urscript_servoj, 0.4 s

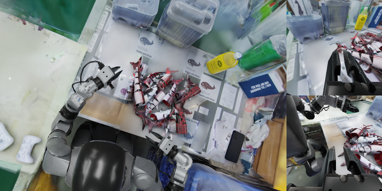R joints 50 -37 -41 -37 39 2 74, 107 -182 118, 45 78 -44, 87 -50 0, 21. L joints -34 18 -13 -19 -20 50 -14, 366 -8 113, 71 -66 -24, -68 -73 2, 13. Camera 149 27 875, 16 -20 -97, 15 -96 22
servoj([0.8667, -0.6516, -0.7166, -0.6391, 0.6787, 0.0376, 1.2947]) # right
rq_move(188) # right
servoj([-0.5989, 0.3189, -0.2227, -0.3285, -0.3483, 0.8761, -0.2449]) # left
rq_move(213) # left

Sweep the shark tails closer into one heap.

servoj([0.8670, -0.6690, -0.4557, -0.7725, 0.4920, -0.0279, 1.2259]) # right
rq_move(191) # right
servoj([-0.5966, 0.2619, -0.2819, -0.1809, -0.2787, 0.7162, -0.2195]) # left
rq_move(217) # left
